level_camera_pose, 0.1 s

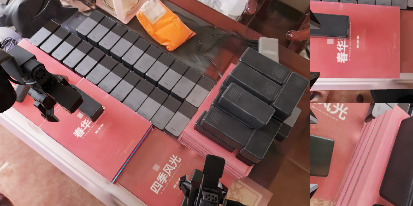R 139 910 123, 11 87 49, 98 -1 -22, 90. L -256 799 313, 14 99 -10, -57 0 -82, 69. Camera 994, 0 92 38, 100 0 0
R535728281511587549598499478090 L436700328514599490443500418069

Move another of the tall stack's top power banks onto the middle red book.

R535727281511586549598500478088
